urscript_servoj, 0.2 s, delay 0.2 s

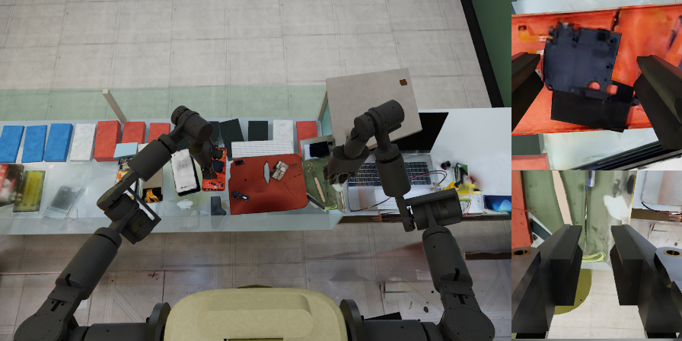R joints -35 81 67 -81 31 129 22, 465 -258 114, 0 0 -100, 9 -100 0, 19. L joints -150 -103 145 -37 -48 82 56, 555 135 13, -1 -17 -99, -99 11 -1, 59. Camera 27 -2 1254, 38 0 -92, -1 -100 0
servoj([-0.6027, 1.4129, 1.1710, -1.4165, 0.5415, 2.2524, 0.3879]) # right
rq_move(192) # right
servoj([-2.6133, -1.8041, 2.5298, -0.6441, -0.8326, 1.4300, 0.9779]) # left
rq_move(62) # left

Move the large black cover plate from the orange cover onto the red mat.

servoj([-0.6018, 1.4098, 1.1733, -1.4200, 0.5410, 2.2522, 0.3901]) # right
rq_move(188) # right
servoj([-2.6220, -1.8122, 2.5388, -0.7235, -0.8427, 1.4854, 0.8998]) # left
rq_move(98) # left
